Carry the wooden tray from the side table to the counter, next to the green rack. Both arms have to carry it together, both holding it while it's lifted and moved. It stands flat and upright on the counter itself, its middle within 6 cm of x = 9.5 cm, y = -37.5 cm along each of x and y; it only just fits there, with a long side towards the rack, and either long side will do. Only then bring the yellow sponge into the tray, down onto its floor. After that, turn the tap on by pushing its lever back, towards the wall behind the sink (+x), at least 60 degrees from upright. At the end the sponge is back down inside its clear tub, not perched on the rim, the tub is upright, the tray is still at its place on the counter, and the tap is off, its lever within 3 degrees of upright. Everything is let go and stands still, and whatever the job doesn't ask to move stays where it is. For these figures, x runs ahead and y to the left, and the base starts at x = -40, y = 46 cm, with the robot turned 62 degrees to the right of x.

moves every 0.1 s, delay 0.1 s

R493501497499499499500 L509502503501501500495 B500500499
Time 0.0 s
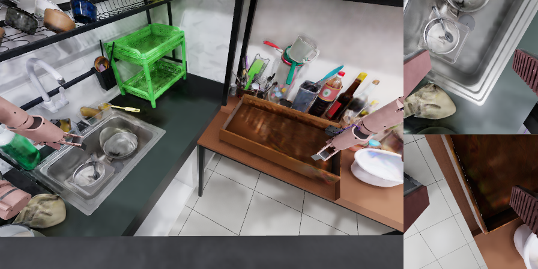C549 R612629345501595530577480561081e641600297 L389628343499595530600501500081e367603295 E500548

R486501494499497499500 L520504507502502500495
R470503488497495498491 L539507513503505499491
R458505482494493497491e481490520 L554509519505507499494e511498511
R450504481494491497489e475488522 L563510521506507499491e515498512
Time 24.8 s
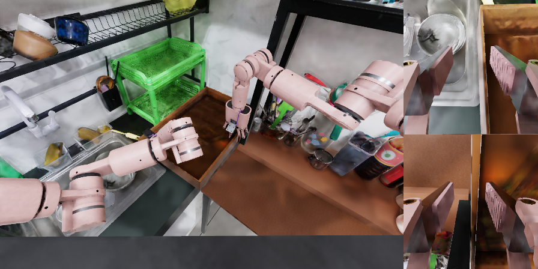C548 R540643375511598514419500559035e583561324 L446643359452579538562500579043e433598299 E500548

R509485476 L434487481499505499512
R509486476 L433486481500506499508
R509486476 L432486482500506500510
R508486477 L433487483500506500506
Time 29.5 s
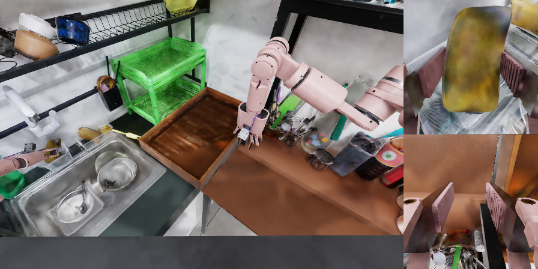C548 R546632357510598514419500559035e597564327 L340656368486558581599500516051e340597238 E500548

L503472495499499499490
L520478496497501500490
L537487496498502500490
L551492498
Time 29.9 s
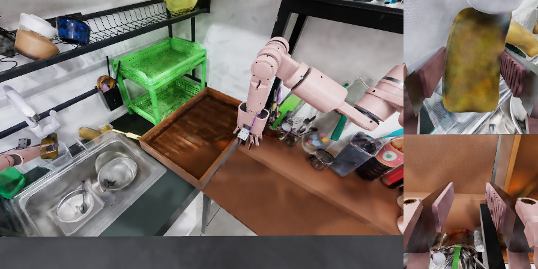C548 R546632357510598514419500559035e597564327 L348648366487560579599501516051e343599237 E500548

L557494499
L565490501501500499490
L570485502502499499490
L573482503503498499490e564543526
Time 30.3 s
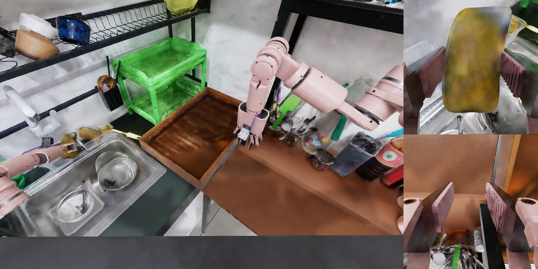C548 R546632357510598514419500559035e597564327 L373644365485559579598501517051e357612245 E500548

L574482504504497499490e573538528
L576484503500499498490
L576487502496502499490
L576490503490504498490
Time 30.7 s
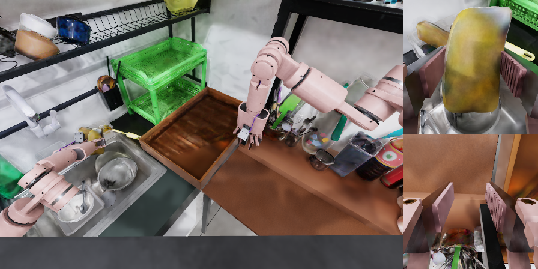C548 R546632357510598514419500559035e597564327 L404638366484560578598501519051e384623260 E500548

L576494502485507498490
L576492503484508498490
L575493503483508498490
L575494503483507497490
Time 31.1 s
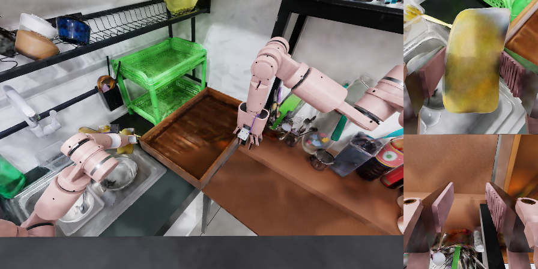C548 R546632357510598514419500559035e597564327 L435638366493579561600502508051e410617282 E500548

L575494501483507498490
L572497501483508498490e542456539
L569500503483508498490e533452539
L556512509484507500490
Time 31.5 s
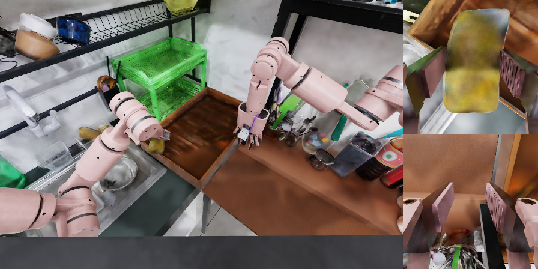C548 R546632357510598514419500559035e597564327 L463638366501591541600500497051e428604296 E500548

L548524512485508501490
L532532510489506501490
L520535509493504501490e503472519
L509535504496502501490e496487512
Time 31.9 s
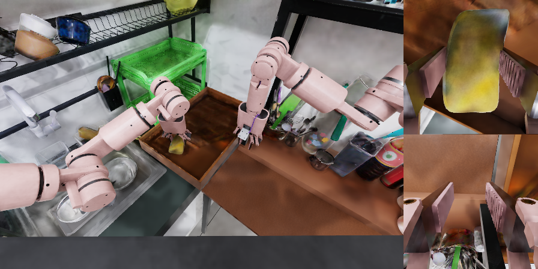C548 R546632357510598514419500559035e597564327 L481650371504597523599499487051e436588306 E500548

L498530504
L499523501
L499519499
L500512499
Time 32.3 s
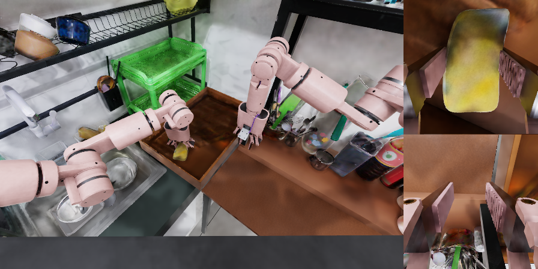C548 R546632357510598514419500559035e597564327 L483661372504598521599499486051e435586308 E500548

L500507499e495499505
L500503500e495498505
L497501502
hold
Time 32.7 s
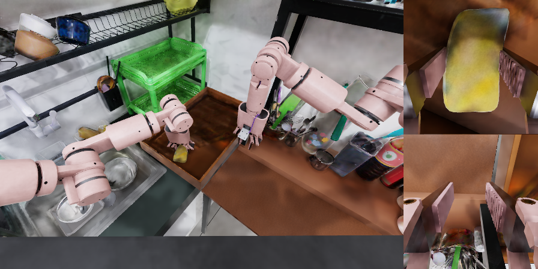C548 R546632357510598514419500559035e597564327 L483664371504598521599499486051e434586309 E500548

hold
hold
L501500500500500500521
L500500499500500500521
L500500499500500500516
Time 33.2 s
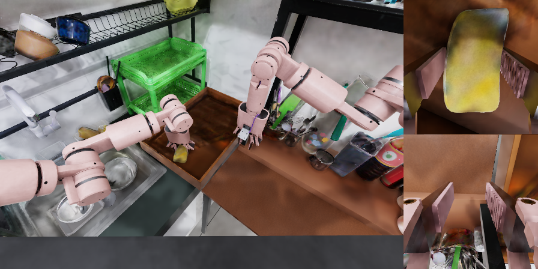C548 R546632357510598514419500559035e597564327 L482664372504598521599499486067e434586309 E500548

hold
hold
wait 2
L500495499
L500490498
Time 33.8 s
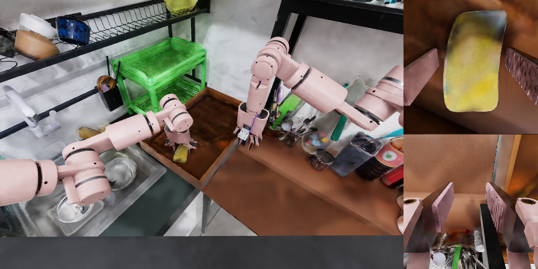C548 R546632357510598514419500559035e597564327 L483663371504598521599499486069e434586309 E500548

L497478496501499500500
L495468494502498500500
L488459494506493499491
L480454492510489499491e483517499
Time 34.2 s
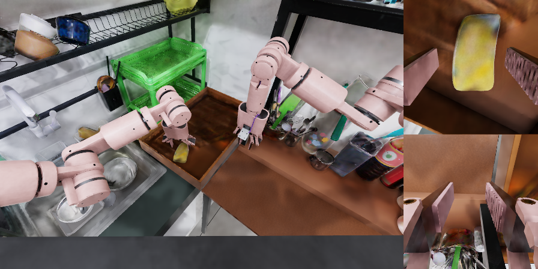C548 R546632357510598514419500559035e597564327 L479650369502597525600500492068e431589308 E500548

L469456491514486500490e480520497
L460458493516485502495
L450470494517484504494
L443478495518483505500
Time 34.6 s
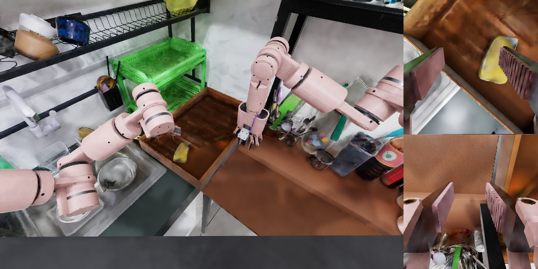C548 R546632357510598514419500559035e597564327 L462632366491588547599502516057e424597306 E500548

L437487495518484507494
L434491496518484508500
L431492496518483508494
L431492496519483508495
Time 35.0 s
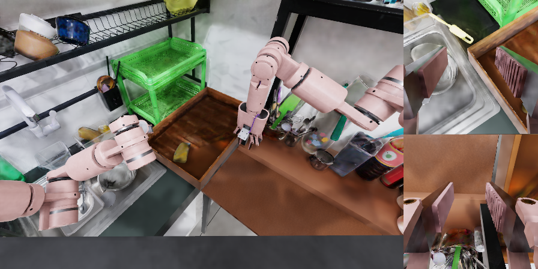C548 R546632357510598514419500559035e597564327 L437627365470573562592505539052e414606302 E500548

L432492497518483509494e470522479
L432492497517483510500e472521475
L434493498514485512494
L437492503511486515500
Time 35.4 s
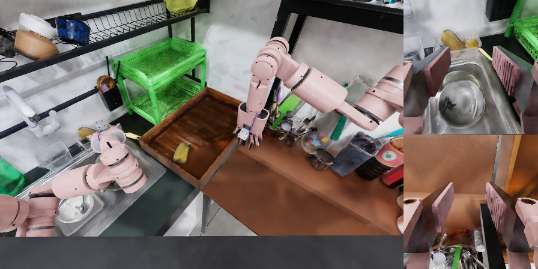C548 R546632357510598514419500559035e597564327 L405622363442546567577504564045e400613295 E500548

L441491510506488519495
L444491514502489522500e484501496
L449490515501490522500e488501496
L454493512499490520500
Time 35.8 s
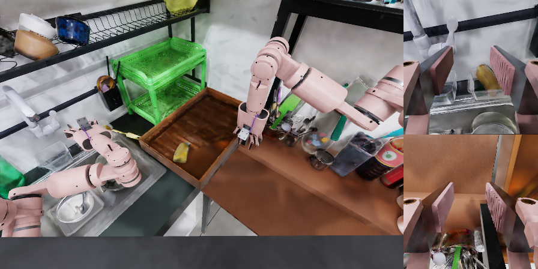C548 R546632357510598514419500559035e597564327 L384618368423524559564518575041e391613294 E500548

L467494509499493515500
L479496506500496509500
L491498503500499504500
L498499501
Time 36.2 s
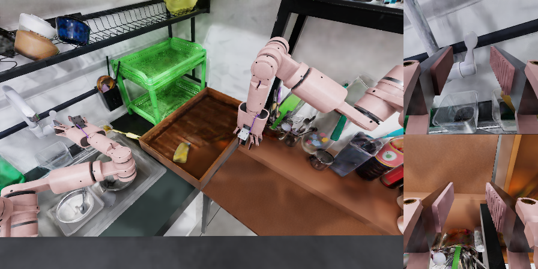C548 R546632357510598514419500559035e597564327 L371617371415509552552531580041e388612295 E500548

hold
hold
L493501504
L488502508
L479503513
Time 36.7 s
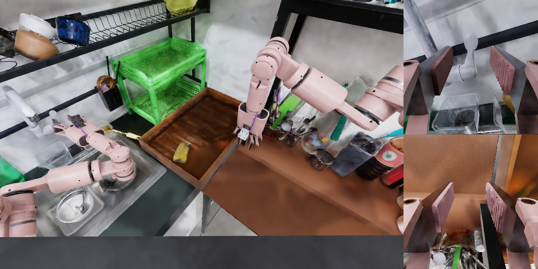C548 R546632357510598514419500559035e597564327 L370617372415509552552531579041e386611296 E500548

L473503518
L475502516
L479502512
L486501508
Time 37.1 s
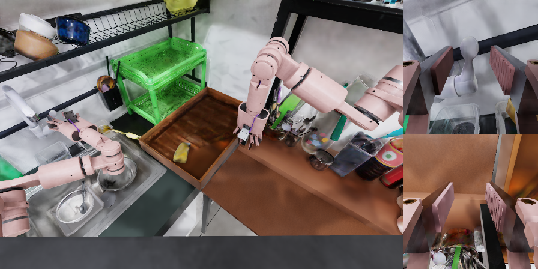C548 R546632357510598514419500559035e597564327 L360618379415510552553531579041e381610296 E500548

L491500505
L496500502501499500474
L499500500500499500474
L500500500500500500483
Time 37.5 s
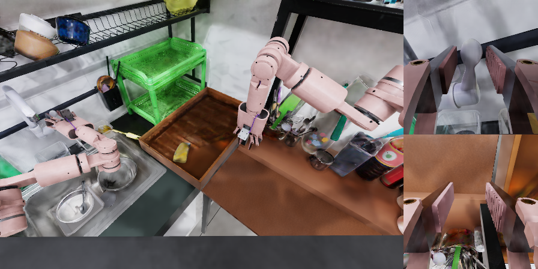C548 R546632357510598514419500559035e597564327 L356618380415509552552530580023e378609297 E500548

L500500500500500500492
L500500500500500500492
L500500500500500500492
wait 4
L498501502498500499490
L496501503497500497490
L493502505495500495490
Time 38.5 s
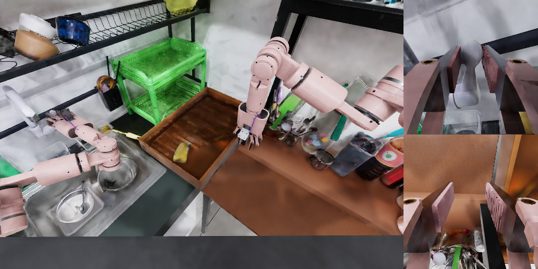C548 R546632357510598514419500559035e597564327 L356618381415512551552531579023e378608297 E500548

L491504507493501493490
L490505508492501492490
L490506508492500492490
L491507507492500492490
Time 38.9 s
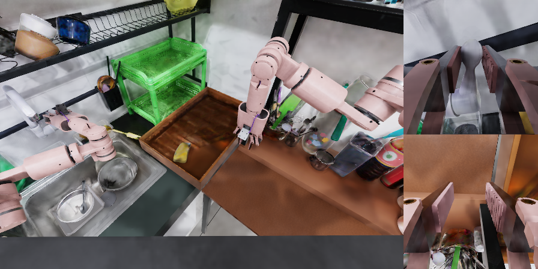C548 R546632357510598514419500559035e597564327 L352620384418527550557534575023e375606299 E500548

L492508506492501492490
L493508505493501493490
L494508504494501494490
L496507504495501495490
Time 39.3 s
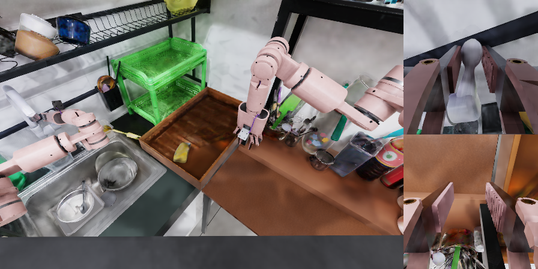C548 R546632357510598514419500559035e597564327 L349624386422541547562536570023e373603300 E500548

L497507503495501495490
L498505502496500496490
L498503501498500498490
hold
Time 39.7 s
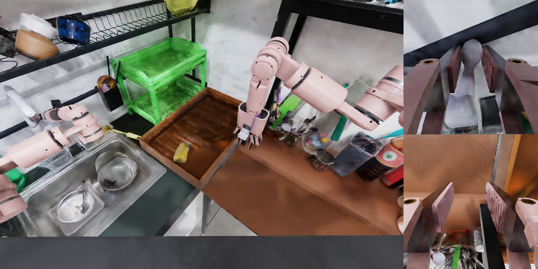C548 R546632357510598514419500559035e597564327 L348627387425548545564536568023e372602301 E500548

hold
hold
hold
L501498500501500501507
L502496499503500503500
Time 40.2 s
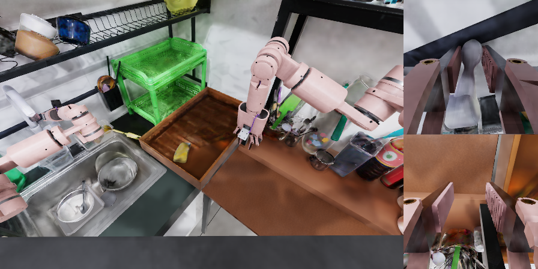C548 R546632357510598514419500559035e597564327 L348627387425548546564536568023e372602301 E500548

L503492497505499505500
L505490496507499506500
L506490495508499507500
L508491495508499508500
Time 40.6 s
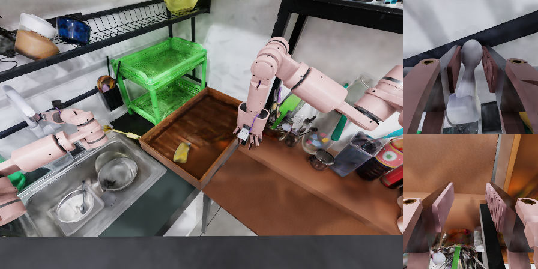C548 R546632357510598514419500559035e597564327 L350623386421538548561535571023e373604300 E500548

L509492494508499508500
L509492493509499508500
L510494492508499508500
L510496492507500507500
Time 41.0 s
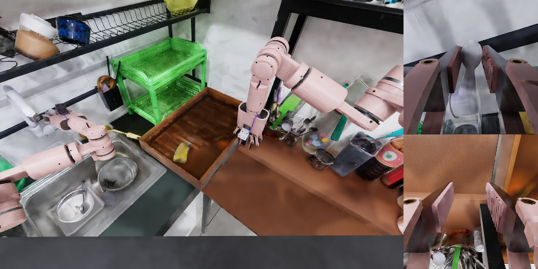C548 R546632357510598514419500559035e597564327 L353619383416519551554532577023e376607298 E500548

L509498493506500506500
L508499494504500505500
L506499495503500503500
L505500497
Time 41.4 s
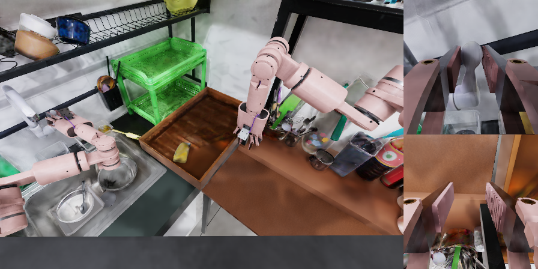C548 R546632357510598514419500559035e597564327 L356618381415510552552531580023e378608297 E500548

L502500499
hold
hold
hold
L501501500500500500515
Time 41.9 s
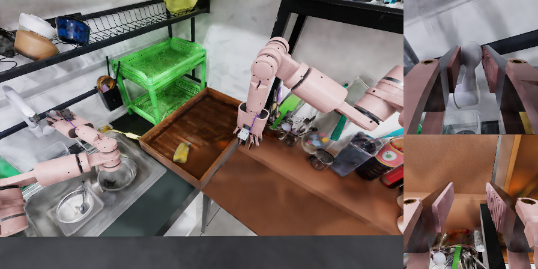C548 R546632357510598514419500559035e597564327 L357618380415509551552531580023e379609297 E500548

L500501500500500501515
L500500500500500500512
hold
hold
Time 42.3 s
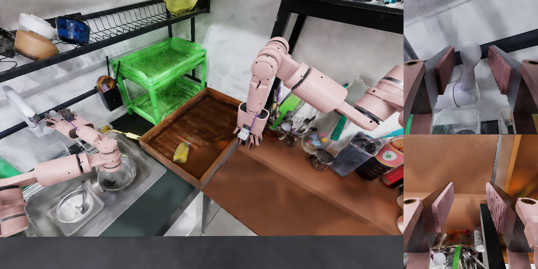C548 R546632357510598514419500559035e597564327 L357618380415509552552530580037e379609297 E500548

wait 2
L506500496
L512499492
L527499485500501498509
L540500480500503495509
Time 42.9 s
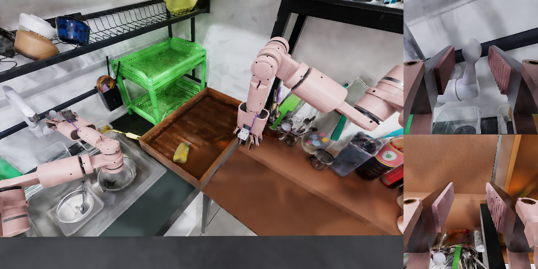C548 R546632357510598514419500559035e597564327 L363617376415510552552530580039e383610296 E500548

L553504478501506486513
L560507476501509479508
L565509477499511476510
L568511479497513475507
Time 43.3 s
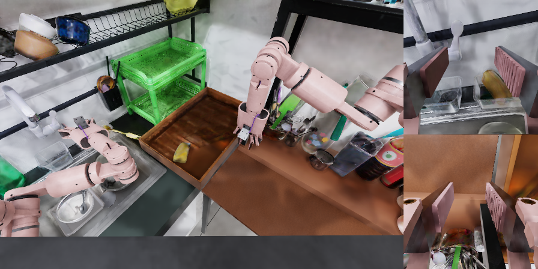C548 R546632357510598514419500559035e597564327 L387620367427531561567513573052e394614292 E500548

L570510486492514479508e539508485
L570510492487516484505e545503489
L571510498483517487507
L572509502480518489505
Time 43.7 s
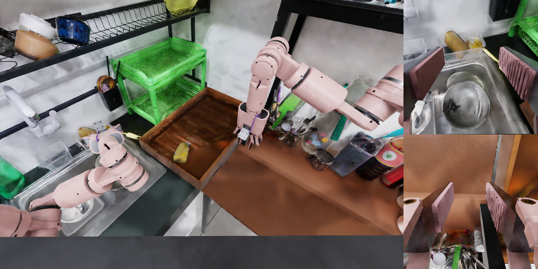C548 R546632357510598514419500559035e597564327 L413624363450555567582506556059e408616289 E500548

L573506503479518490507
L572506503479518491505
L572506504480519491507
L572506503480519490505
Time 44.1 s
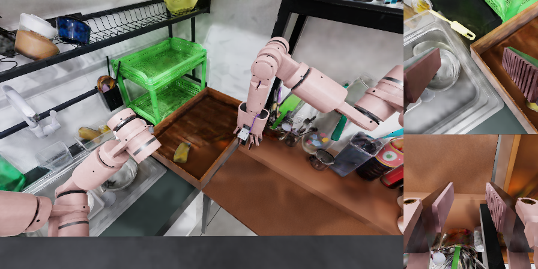C548 R546632357510598514419500559035e597564327 L448629365481583553597506525067e426605296 E500548

L565511503481518492505
L559516504482517495500e511465526
L547523503484516498500e503468527
L536526505487515500500
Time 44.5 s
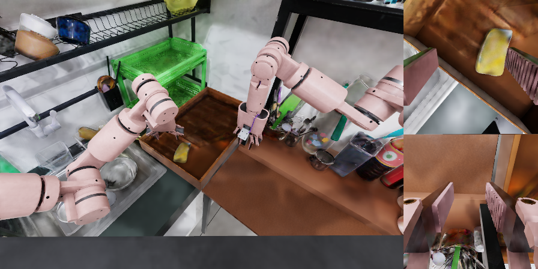C548 R546632357510598514419500559035e597564327 L475636366501595531600500497070e434592303 E500548

L524522503491510500500
L514512503494506500500
L507506502497503500500e498490509
L502500501e496496505
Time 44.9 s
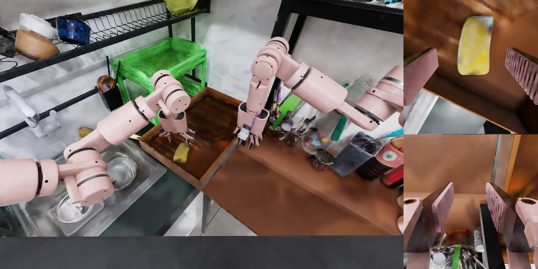C548 R546632357510598514419500559035e597564327 L482644367504598520599499486070e435585308 E500548

hold
hold
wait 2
L500508501500502500500
L500515503500503500500
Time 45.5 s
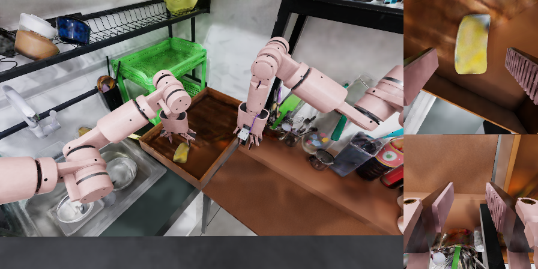C548 R546632357510598514419500559035e597564327 L482644368505598521599499485070e434585309 E500548

L499525504500505500500
L499532505500507500500
L499529505500504501500e490504504
L499523504500502501500e492500505
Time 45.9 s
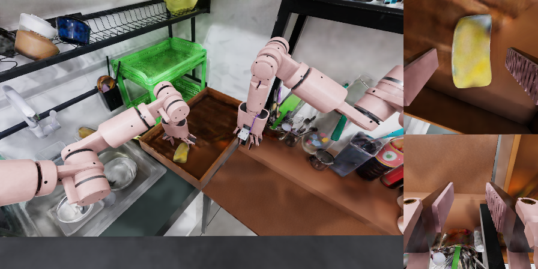C548 R546632357510598514419500559035e597564327 L483656369506598520598499478070e432587309 E500548

L498519505
L499518504
L500514502
L500510501
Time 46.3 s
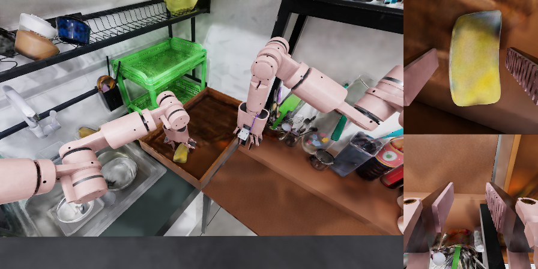C548 R546632357510598514419500559035e597564327 L482662371506598521597499477070e431587310 E500548

L500505501500500500473
L500501500500500500473
L500500500500500500480
L500500500500500500495
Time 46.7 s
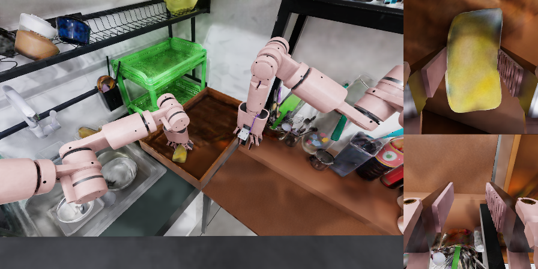C548 R546632357510598514419500559035e597564327 L482664372505598521597499477049e431587310 E500548

L500500500500500500494
L500500500500500500494
L500500500500500500505
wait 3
L500492500
L500484500
L499469500
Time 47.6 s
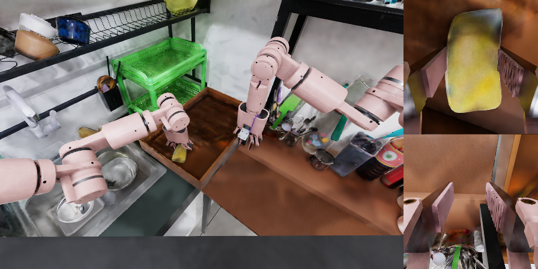C548 R546632357510598514419500559035e597564327 L482661371505598520597500477049e431587310 E500548

L498458499501499499500
L487454496507493498500
L476454491511489498500
L460468485512488499500e472531492
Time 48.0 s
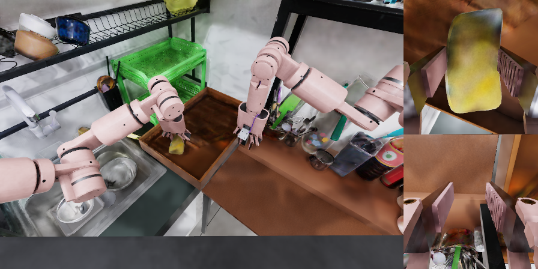C548 R546632357510598514419500559035e597564327 L478643370505596527599500484049e428589310 E500548

L450476484512487499500e466532490
L438491483510490500500
L433500483508492500500
L429504483506492500500
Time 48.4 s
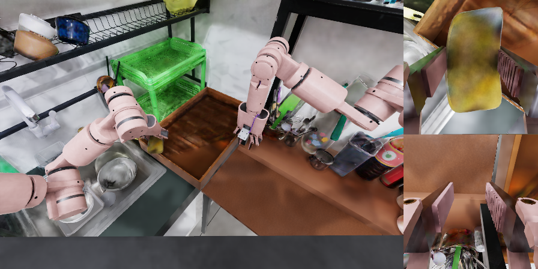C548 R546632357510598514419500559035e597564327 L455635363500590543600500501049e414602305 E500548

L430504483506493500500
L430504483507493501500
L429504482507492501500
L429505485507493501500
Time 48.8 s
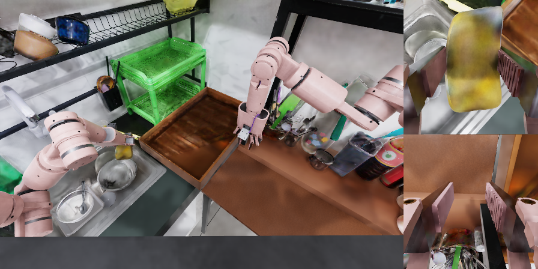C548 R546632357510598514419500559035e597564327 L421635355493584554599499514049e389612292 E500548

L430506487507494501500
L431510499509497502500
L432514510510499503500
L430517515511500504500
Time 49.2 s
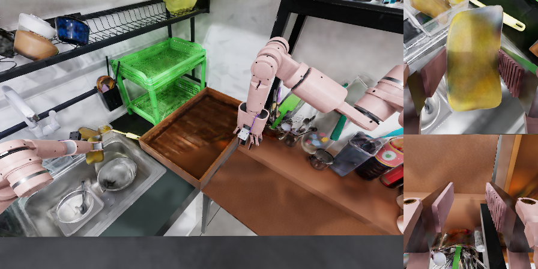C548 R546632357510598514419500559035e597564327 L393638356489575565598498519050e363613271 E500548

L431517518512502503500
L430518516510502504500
L431517515509501504500
L438512511506500502500
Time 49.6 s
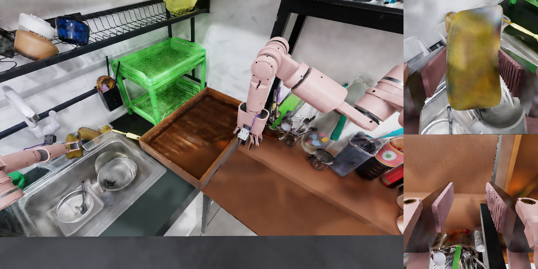C548 R546632357510598514419500559035e597564327 L367644365490562578599498515050e343602246 E500548

L443508505503499502500
L450504504
L454505502500498501500
L468512503502497503500e508507491
